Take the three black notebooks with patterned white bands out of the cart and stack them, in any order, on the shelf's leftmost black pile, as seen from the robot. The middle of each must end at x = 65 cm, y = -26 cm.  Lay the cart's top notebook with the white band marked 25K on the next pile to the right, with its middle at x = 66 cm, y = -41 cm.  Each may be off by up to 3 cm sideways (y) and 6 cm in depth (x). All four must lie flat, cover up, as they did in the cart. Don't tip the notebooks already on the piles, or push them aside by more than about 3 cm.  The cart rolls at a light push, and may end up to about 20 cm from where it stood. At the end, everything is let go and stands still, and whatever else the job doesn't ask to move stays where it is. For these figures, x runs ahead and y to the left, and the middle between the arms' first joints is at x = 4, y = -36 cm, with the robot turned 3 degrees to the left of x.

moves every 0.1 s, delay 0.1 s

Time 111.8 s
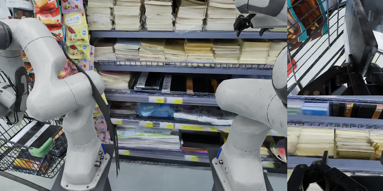C536 R607580464506586551400502508087e577541315 L301699485487575565476561425014e380558438

L498497502
L498499502
L498501501
L498502501
L498502501
L498502501
L498502501
L498502501
L498502501
L498502501
L498502501
L498494494498500501490
L498486487495500502490
L495471478490501504490
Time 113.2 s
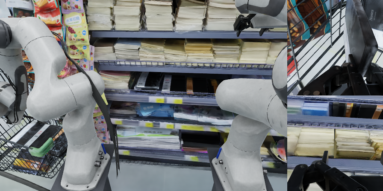C536 R607580464506586551400502508087e577541315 L300697485486574565476562425014e381555438

L493456472486502505490
L503453473486509505490
L513455476487515504490
L522462477488520504490
L526467477488523503490
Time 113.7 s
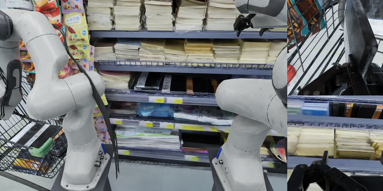C536 R607580464506586551400502508087e577541315 L297684478489582556461548422014e386548435

L528469479489525503490
L528469480490526502490
L528468481490526503490
L527467481490527503490
L528466482491527503490
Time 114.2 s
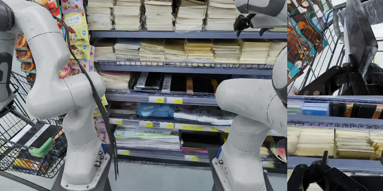C536 R607580464506586551400502508087e577541315 L304675471502589545436536432014e391539431

L528465483491528503490
L528465483491528504490
L528465484491528504490
L529465485491528503490
L529465485491528503490
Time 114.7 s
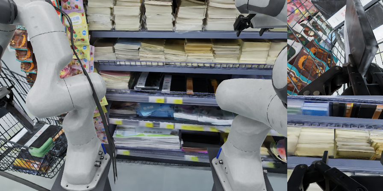C536 R607580464506586551400502508087e577541315 L312664466513594531415527454014e398532427

L529465486491528503490
L529466486492528503490
L530466486492528502490
L531465486492528502490
L532465486492528502490
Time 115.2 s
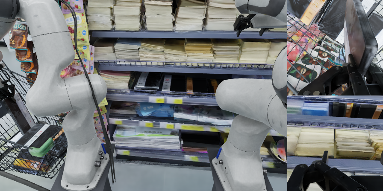C536 R607580464506586551400502508087e577541315 L321654462519597514404521482014e405525421

L533465487493529502490
L534465487494529501490
L535465486494529501490
L536465486495529500490
L537465486496530500490
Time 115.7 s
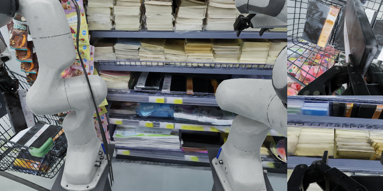C536 R607580464506586551400502508087e577541315 L333643457521598496403521513014e412519410

L539466486497530500490
L540466485498530500490
L542466485499530500490
L544466486499531500490
L544466486500531500490
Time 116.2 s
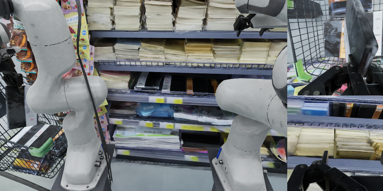C536 R607580464506586551400502508087e577541315 L346633452520597484414525545014e418515395

L545466486500531500490
L544467486501531501490
L543468485501531502490
L530476489502523503490
L530477489502523503490
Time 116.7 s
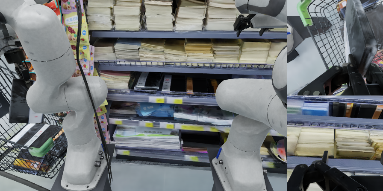C536 R607580464506586551400502508087e577541315 L362623447515596477435528571014e423514377

L531477488501525504490
L524482491500520504490
L528480492500522505490
L530479491500525505490
L536478490500529505490
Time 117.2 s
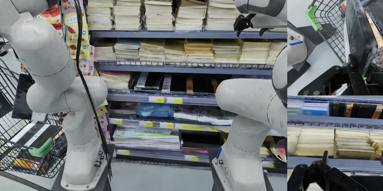C536 R607580464506586551400502508087e577541315 L374617444509596473454528584014e428517363

L540478490501531506490
L541480491501531506490
L541482491501531506490
L527487493501523505490
L524489494501521505490
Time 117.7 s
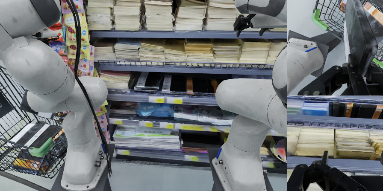C536 R607580464506586551400502508087e577541315 L390611441498596471484528595014e430522350

L521491495500521505490
L521491497500521505490
L514492499500516506490
L512493500501514505490
L509493500500513505490
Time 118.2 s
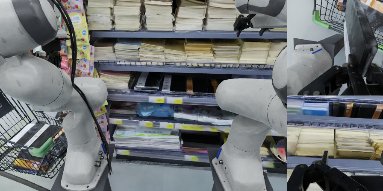C536 R607580464506586551400502508087e577541315 L399610439491596472501528596014e430526343

L509494500500512504490
L508493501500511504490e490508490
L508494501501510504490e489508491
L507494501501510504490
L506494501501510504490
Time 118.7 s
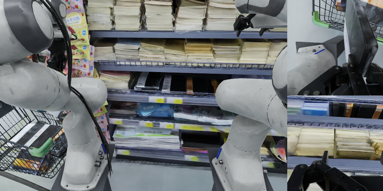C536 R607580464506586551400502508087e577541315 L403610439488595472510529595014e428528340

L505493501501510504490
L502493502501508504490
L500493503501506504490
L498494503501504504490
L497494503501504504490
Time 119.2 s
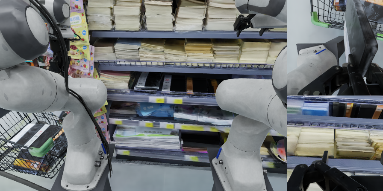C536 R607580464506586551400502508087e577541315 L405610438486595473515529595014e426530339

L497494503501504504490
L497494503501504504490
L497495503500503504490
L497496502500502503490
L497497501
L498498501
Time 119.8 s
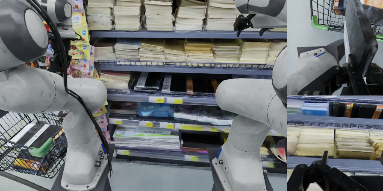C536 R607580464506586551400502508087e577541315 L405608439482595474517529594014e426530338

hold
hold
L514499499499508500490
L528499498498516500490
L541500497497523501490
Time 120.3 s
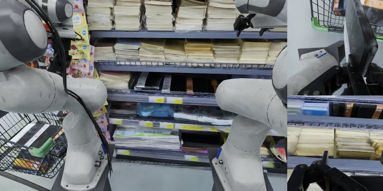C536 R607580464506586551400502508087e577541315 L407608439480594474523531592014e425530338

L549503496497526500490
L552506494496527500490
L551508493496527500490
L551510493495527500490
L550511493495527500490
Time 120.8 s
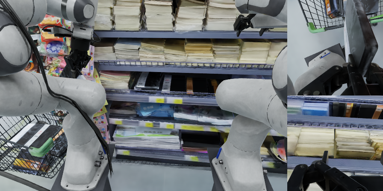C536 R607580464506586551400502508087e577541315 L425607439468592479552536578014e417531338

L549512493495526500490
L549512493494526501490
L548514494494526502490e486487525
L549516496494527502490e490483530
L549518498494527503490
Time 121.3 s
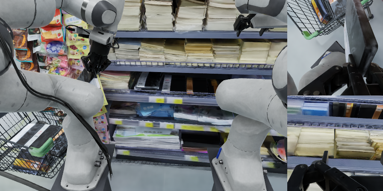C536 R607580464506586551400502508087e577541315 L441609436458590487574542553014e411530343

L549520500495527502490
L548521502496526503490
L547521504496526503490
L546522507497526504490
L544522509497526504490
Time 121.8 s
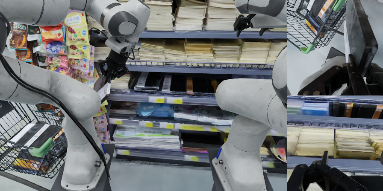C536 R607580464506586551400502508087e577541315 L457615436451587501585548523014e409525353

L541523514498526505490
L538523519500526506490
L535523523501526507490
L534523525501527507490
L532524526501526508490
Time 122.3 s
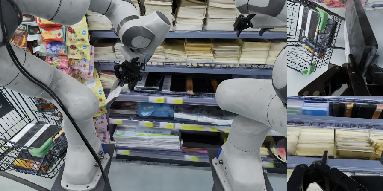C536 R607580464506586551400502508087e577541315 L470621441447582521584555495014e416519362

L531524528501526508490
L530525529500526509490
L529525529500525510490
L528525530500525511490
L527526530500524511490
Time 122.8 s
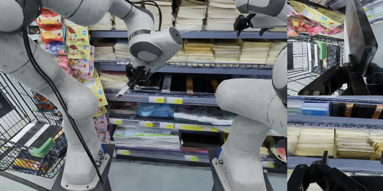C536 R607580464506586551400502508087e577541315 L479626452448574543569566470014e425515370

L525527531500524512490
L523527532500523513490
L522528534501522514490
L521529535501521514490
L521531537502520515490
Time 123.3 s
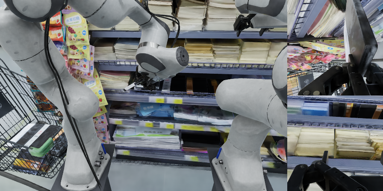C536 R607580464506586551400502508087e577541315 L488631464452561563543579456014e438514381

L520533538503518515490
L518535539505516515490
L515537539507515515490
L509532528505509511490
L506534528507507510490
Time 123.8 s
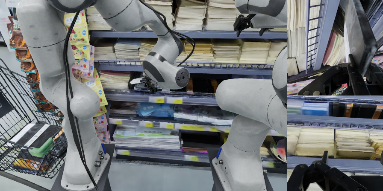C536 R607580464506586551400502508087e577541315 L495638479460545580515589457014e451516397

L505534531510507510490
L502529527509506508490
L499536528511506508490
L497539531514506509490
L496539534512504507490
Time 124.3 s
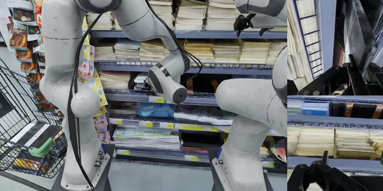C536 R607580464506586551400502508087e577541315 L499644490467527590499596471014e463523412

L495541534508501504490
L495540534505498501490
L494535536504497500490
L494530535504497499490
L493526531503497500490
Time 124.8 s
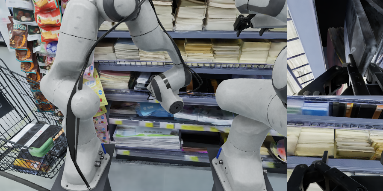C536 R607580464506586551400502508087e577541315 L502654503470517594496598481014e473533425

L491523526502497500490
L490520520501497500490
L488518516500497500490
L487517513500497500490
L486516511500497500490
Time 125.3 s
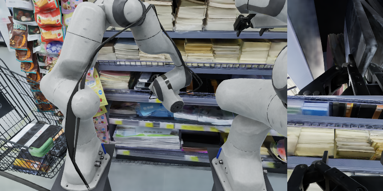C536 R607580464506586551400502508087e577541315 L504657512469514594496599484014e476539430

L485516510500497500490
L484517509499497500490
L484517509499497500490
L483516507499497500490
L483515505499497500490
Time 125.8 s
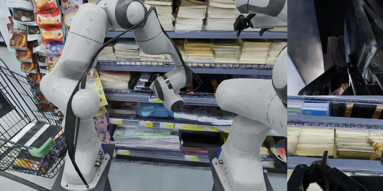C536 R607580464506586551400502508087e577541315 L505658516469513594497599485014e477541432

L483515502499497500490
L483514500499497500490
L482513500499497501490
L482512499499497501490
L484511499
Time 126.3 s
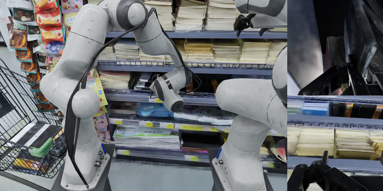C536 R607580464506586551400502508087e577541315 L503660516468513594497599485014e477543433

L488508499
L492506498
L495504498
L497503497
L498502497
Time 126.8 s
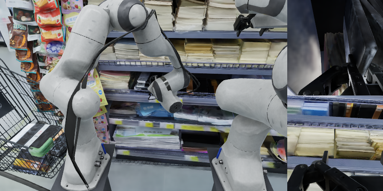C536 R607580464506586551400502508087e577541315 L501661517467513593497599485014e477544434

L499502497
L499501498
hold
hold
hold
L501500499499500500515
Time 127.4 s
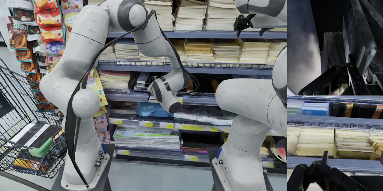C536 R607580464506586551400502508087e577541315 L500662516467513593496599485014e477544434

L501500499499500500515
L501500499499500500515
L502499500499501500513
L503499500
L502499500
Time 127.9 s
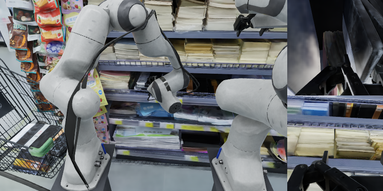C536 R607580464506586551400502508087e577541315 L500662516466514593496599484029e477544434

L502499500
L502499500
L502499500
L502499500
hold
hold
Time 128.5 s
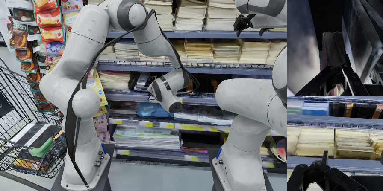C536 R607580464506586551400502508087e577541315 L500662516467515593496599483029e477543434

L500501500495500501500
L500503500489500502500
L499504498486500502500
L497504496485499502500
L496503490489499501500
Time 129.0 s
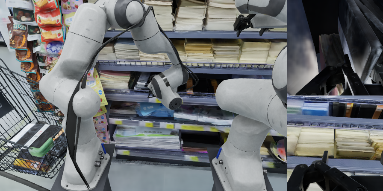C536 R607580464506586551400502508087e577541315 L501663516467524592494596473029e474540432

L494502484492498501500
L492499477496498501500
L492498472497498501500
L490495468
L490493466
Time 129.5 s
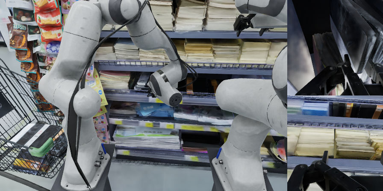C536 R607580464506586551400502508087e577541315 L500663509467530589493594465028e472536430

L478490468504495500500
L467487471508491500500
L458487473512488500500
L464489479511489499500
L464490479512489500500
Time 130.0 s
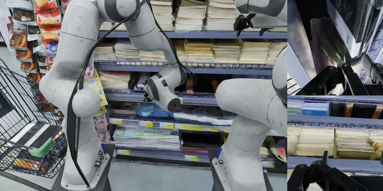C536 R607580464506586551400502508087e577541315 L490661498460526588494595469028e471533426

L462490478513488500500
L458490476514487501500
L466493480512489501500
L466494479512489501500
L465494478513488502500
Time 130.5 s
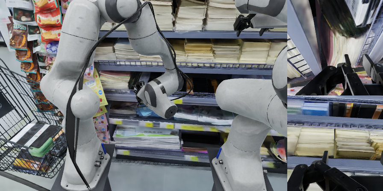C536 R607580464506586551400502508087e577541315 L476658491448517584496597478028e473534425

L460494476514487503500
L468496480512490503500
L467495480512491503500
L465492479514490503500
L460490477515489504500
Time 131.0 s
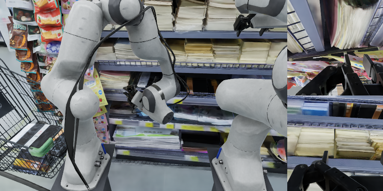C536 R607580464506586551400502508087e577541315 L463656483437506577496599488028e475536426

L468491481513491504500
L467490482514492505532
L465487482516492505532
L461484481518491506528
L469487484515493505519
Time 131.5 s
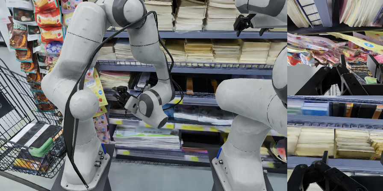C536 R607580464506586551400502508087e577541315 L448651476428493569492600501051e477538427

L469485487516494505509
L467481488518495506500
L463477488520495506500
L472482490516497506500
L464476491520498506500
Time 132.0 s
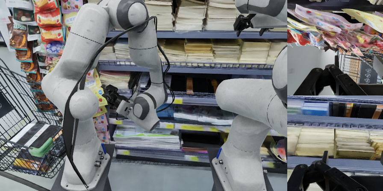C536 R607580464506586551400502508087e577541315 L435645472423479560487598517060e478541430

L456467492524499507500
L445458492528499507500
L439454492530500508500
L438452489530501507500
L438451488529502507500
